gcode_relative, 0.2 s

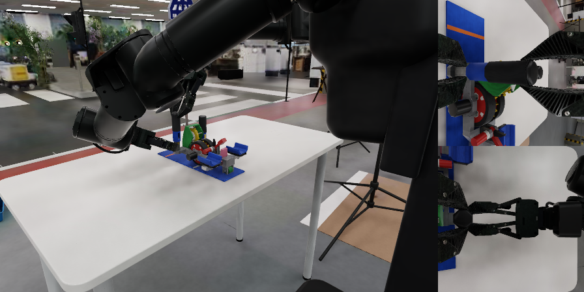R 516 70 176, 1 50 -87, 100 0 1, 27. L 516 84 70, 1 -89 -45, -100 -1 0, 14. Camera -232 644 403, 65 -68 -34, -72 -70 0

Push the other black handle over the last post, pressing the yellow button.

T1 G91 G1 X0.6 Y-0.4 Z-5.6 A0.0 B0.0 C0.0 S0.0
T2 G91 G1 X0.0 Y0.0 Z0.0 A0.0 B0.0 C0.0 S0.0
